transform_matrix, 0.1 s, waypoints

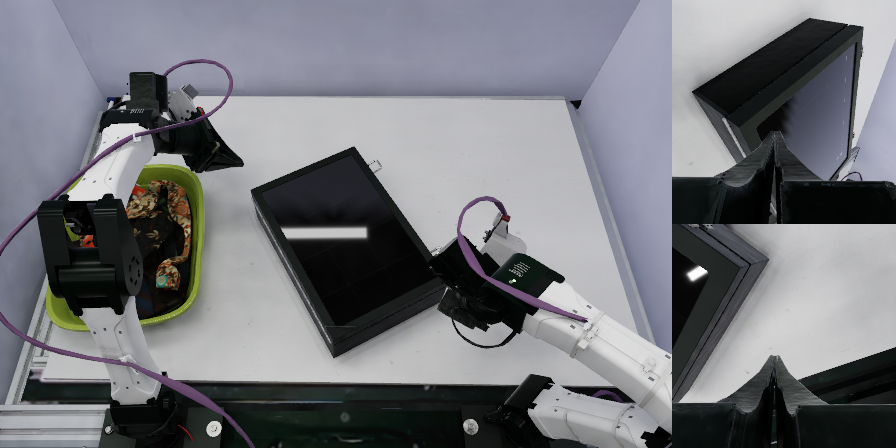R 172 -191 130, 48 -10 -87, -47 -87 -16, 0. L 462 199 167, 45 -60 -67, 15 -68 72, 0. Camera -162 12 949, 52 0 -85, -1 -100 0
right matrix: 0.744 -0.469 0.475 0.172 -0.485 -0.869 -0.100 -0.191 0.460 -0.156 -0.874 0.130; gripper: 0.000
left matrix: 0.882 0.153 0.446 0.462 0.421 -0.681 -0.599 0.199 0.212 0.716 -0.665 0.167; gripper: 0.000

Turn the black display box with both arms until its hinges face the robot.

right matrix: 0.577 -0.447 0.684 0.177 -0.578 -0.815 -0.046 -0.160 0.578 -0.369 -0.728 0.111; gripper: 0.001
left matrix: 0.946 0.137 0.294 0.490 0.316 -0.596 -0.738 0.165 0.074 0.791 -0.607 0.137
